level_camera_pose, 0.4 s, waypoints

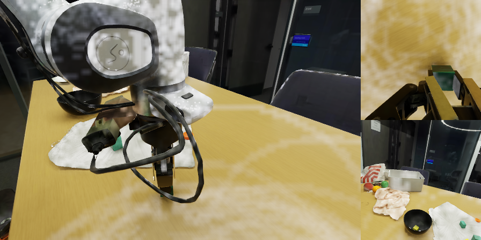R -36 296 292, 0 100 0, -13 0 99, 29. Camera 334, -1 46 89, 100 1 0
R491574323500600500487500599029

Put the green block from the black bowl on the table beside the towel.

R491576323500600499487501599000
